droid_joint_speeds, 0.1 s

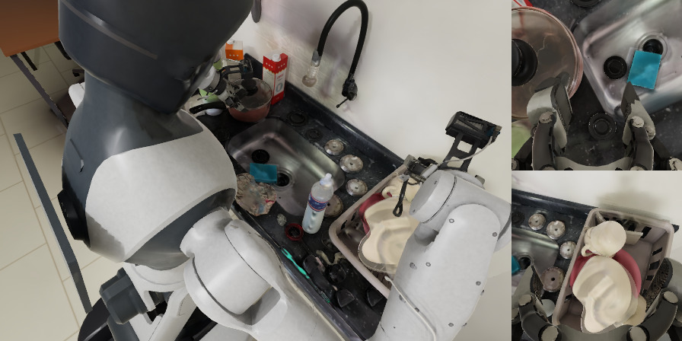R joints -59 -25 104 -121 -15 12 79, 459 -349 325, 80 23 -56, 27 -96 -1, 121. L joints 82 -38 -94 -136 36 5 -75, 401 252 155, 63 -24 -74, -47 -88 -11, 53. Camera -55 -353 777, 39 45 -81, 77 -64 1

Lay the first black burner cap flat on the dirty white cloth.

[0.00, 0.00, 0.00, 0.00, 0.00, 0.00, 0.00, 0.00, 0.18, 0.34, -0.03, 0.17, -0.33, -0.62, -0.01, 0.56]
